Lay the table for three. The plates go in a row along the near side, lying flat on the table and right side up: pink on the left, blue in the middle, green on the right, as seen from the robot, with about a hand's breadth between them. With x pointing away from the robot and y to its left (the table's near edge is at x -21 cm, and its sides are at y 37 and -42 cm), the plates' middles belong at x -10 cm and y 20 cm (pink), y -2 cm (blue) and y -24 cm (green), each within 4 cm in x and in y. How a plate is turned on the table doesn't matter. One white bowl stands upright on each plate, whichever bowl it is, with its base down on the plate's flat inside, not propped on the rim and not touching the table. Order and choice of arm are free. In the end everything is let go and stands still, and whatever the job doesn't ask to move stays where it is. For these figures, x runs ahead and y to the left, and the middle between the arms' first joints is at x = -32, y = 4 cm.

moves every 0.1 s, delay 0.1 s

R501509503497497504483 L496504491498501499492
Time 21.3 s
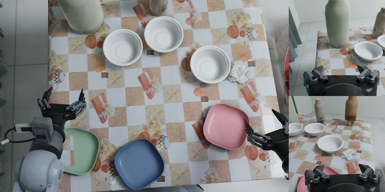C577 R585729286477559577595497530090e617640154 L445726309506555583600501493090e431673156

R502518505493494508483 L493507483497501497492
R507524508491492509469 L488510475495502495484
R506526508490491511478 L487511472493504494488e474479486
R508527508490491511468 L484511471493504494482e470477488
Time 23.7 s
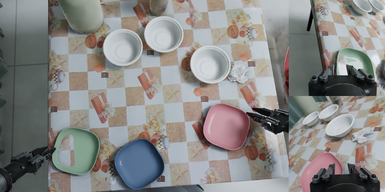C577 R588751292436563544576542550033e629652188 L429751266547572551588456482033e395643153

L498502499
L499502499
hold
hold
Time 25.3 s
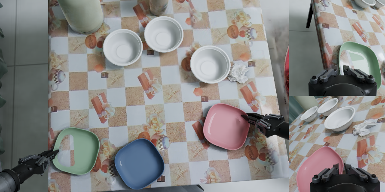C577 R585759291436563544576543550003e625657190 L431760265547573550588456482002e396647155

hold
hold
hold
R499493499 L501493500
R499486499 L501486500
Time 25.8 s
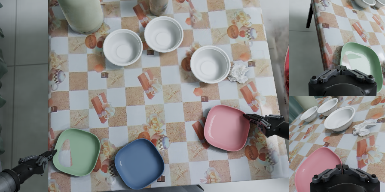C577 R585759290436563544576543550003e626656189 L431760265547573550588456482002e395646155

R500475500 L500475500
R500468501 L500468501e488477495
R500479501 L500479501e491484498
R499492501 L502493500
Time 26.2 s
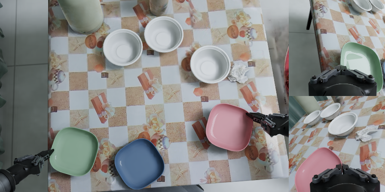C577 R585749291436563544576542550003e629652186 L431750265546573551588456482002e393641153

hold
hold
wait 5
R490496499500499500498 L499490503
R479492498 L498481506
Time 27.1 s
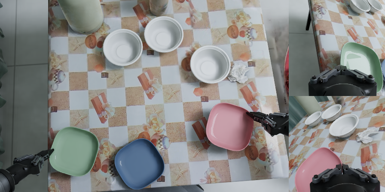C577 R584749290436563543576543550003e629651186 L432749264547573550588456483002e392640154

R469492498500496500498 L494478518
R464494497500494500498 L491480525e485493517
R462496497500493500498 L488484532e482495524
R461497498500493501498 L489490533
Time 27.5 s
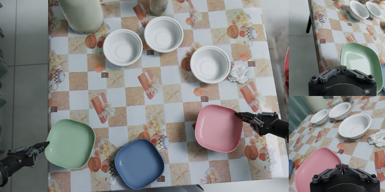C577 R571746289434564539572542554003e628652186 L429741273547572550588456482002e388638158

R462497498500493500498 L488496532
R463498498501493500498 L487497533e486501530
R462497498501493500498 L487498533e484498533
R462498497500493500498 L486500533
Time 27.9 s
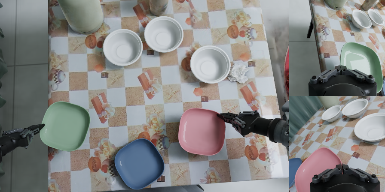C577 R557746288431564532567542561003e627655189 L425739286547572550588456482002e383639169

R462497498500493500498 L486500533
R463499498500493500498 L487499534e492503530
R462498498500493500498 L488499530e491498530
R462498498500494500498 L487500526
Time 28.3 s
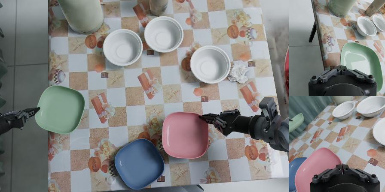C577 R542746286428565525561542567003e624659193 L420739299547573550588456482002e380641179

R462498498501493500498 L491501520
R462499497500493500498e495509518 L493500517
R462499498500493500498e495509520 L496500508e493491513
R462499497500493500498 L497499504e490485511
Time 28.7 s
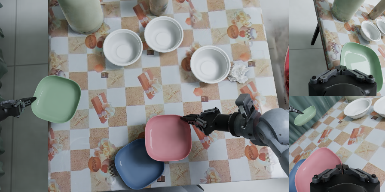C577 R528746285427566518555541573003e621664199 L418739305547572551587455482002e379642185

R462499497500493500498 L496501500
R463499497500493500498
R463499498500493500498 L498500501
R463500498500493500498e491509524 L498500502e494489507
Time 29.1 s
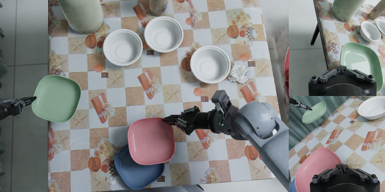C577 R513746284426566511548541577003e616669206 L418740305547573550588456482002e377639188

R463501497500493500498e491507526 L498500501e493487508
R465502497500493499498 L497501500
R464502497500493500498
R464502498500493500498
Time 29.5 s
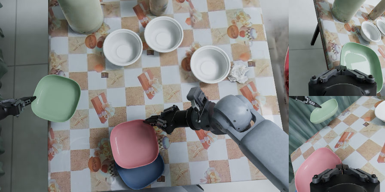C577 R498746282425566504541541582003e610673215 L418740305547573550588456482002e375636189

R465503497500493499498
R464503497500493500498e484506527 Le496491506
R464504497500494500498e484504529 Le495490506
R466505498500493499498
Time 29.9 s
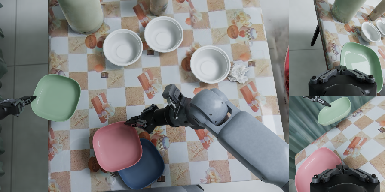C577 R484747281426567497533541585003e602677224 L417739305547573550588456482002e375635190

R465505496499493499498
R466507498500493499498
R468509497500494499498
R474510498500495499498
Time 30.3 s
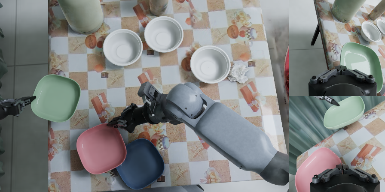C577 R470749280427568490526541588003e593679233 L417740305547573550588456482002e374634191

R481509498500496500498e488497521 Le497493504
R487511499e492496519 Le497493505
R492513500500498499498
R492511498
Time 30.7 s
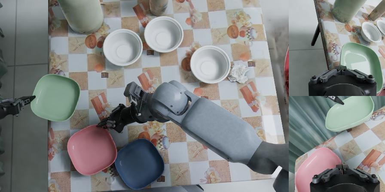C577 R464754279428568487522541588003e588679239 L417740305547573550588456482002e374632192

R493508500
R495507500500499499498e497496511
R497507500e499495512
R499507501
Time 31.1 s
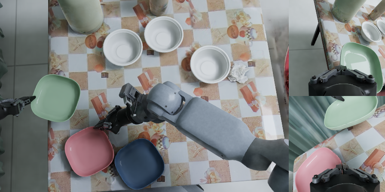C577 R461756279428568486522541588003e586679242 L417740305547573550588456482002e373632192

R501509500 Le498495503
R499508500 Le498494504
R499504500
Re501497506
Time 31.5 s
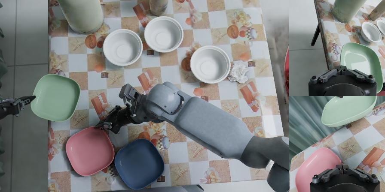C577 R462759279428568486522541588003e585678243 L417740305547573550588456482002e373631193

Re502496506
hold
hold
hold
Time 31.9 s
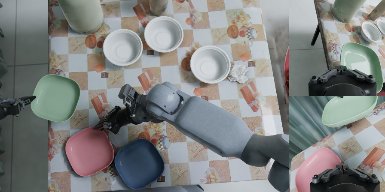C577 R461758279428568486522541588003e586678244 L417740305547573550588456482002e373631193

hold
R500501500501499500516
R500501500501499500516
R501501500500500500512
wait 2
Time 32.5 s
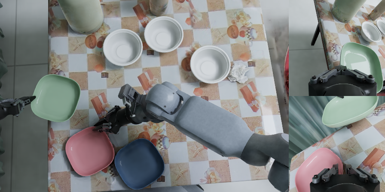C577 R461759279428568486521541589017e586677245 L417740305547573550588456482002e373631193

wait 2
R502487506
R504473512
R502474513
R506478516501503501500
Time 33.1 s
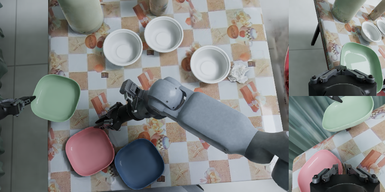C577 R463752283428568486522541589017e589675246 L417740305547573550588456482002e373631193

R514480520500505501500e518488507
R516481523500506501500e519486510
R518486525501505500505
R518489524500505501505
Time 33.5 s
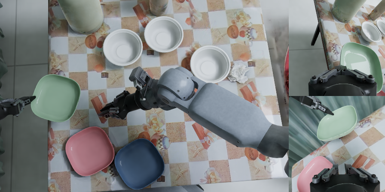C577 R469745291426567491528542586018e594672248 L417740305547573550588456482002e373631193

R519491526500506501500
R520493527501507501500 Le498495503
R522494528501507501500e515486507 Le498495503
R521496525500506500500e515485510
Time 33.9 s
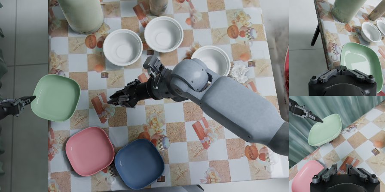C577 R477742302424565499536543583021e599669248 L417740305547573550588456482002e373630194

R522498526500506499500 L514501497500501500499
R521497526500507501500 L527501495500502500499
R522498527500506501500 L535500493500503499499
R522499526500506500506e509489507 L536501491500505499499
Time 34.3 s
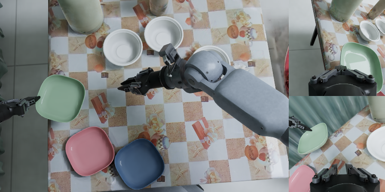C577 R486741312424565505542544579021e604665250 L424740304547573550588457481002e373631194

R522498528500507500506e509488508 L538502491500506499499
R523500526500506500500 L539501492499506499499
R522501525500506500500 L539500493500506499499
R523499528500507501500 L539499494500506499499
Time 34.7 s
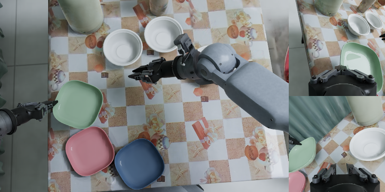C577 R494741322424564512549544575027e606662252 L438741301551573546586457474002e375636195

R522498528500507501500 L538501492500506499499
R523500527500507500500e505491507 L538499494500506500499
R522499528500506501500e504490508 L539500493500506500499
R524501527500506500500 L539498494501506499499
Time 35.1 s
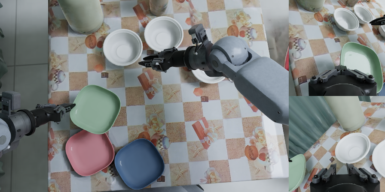C577 R503740334425563519555545570027e608660253 L453742299554573541584457467002e377641196

R523502526500507500505 L538500492500506499499e505509511
R523500527500507500505 L538500492500506499499e505509513
R522499527500506500500 L538500493500506499499
R522500528500506501500 L538501492499506500499
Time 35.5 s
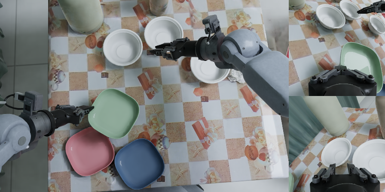C577 R512740344427563526562546564031e608659254 L467742296557573537581456461002e380646200

R522501528500507501500 L539500493500506500499
R522501527500507501500 L538499494500506499499
R521501527500506501500e496494510 L537500492500506499499e507509517
R522502528500507501500e495494511 L537500493500506500499e507507520
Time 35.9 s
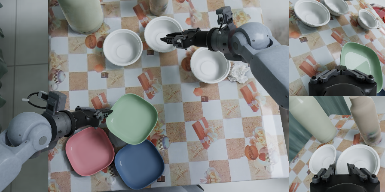C577 R520741355428561532566548558031e606658257 L481743294560574532578457455002e384653204

R522504526500506500500 L538500492500506500499
R521506524500506500500 L539499492500506499499
R521506526500506500500 L538500492500506499499
R521506525500506500500 L536501493500506499499e511508522
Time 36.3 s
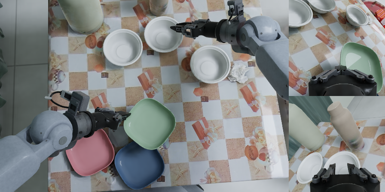C577 R529743366431561538571548552031e603657261 L496744291562573527574456448002e388657211

R516507520500504500500 L536502493500506500499e510506525
R511510514 L535503494500506501499
R509511511500502500500 L536501492500506500499
R507507506 L534502493500506500499e515507523
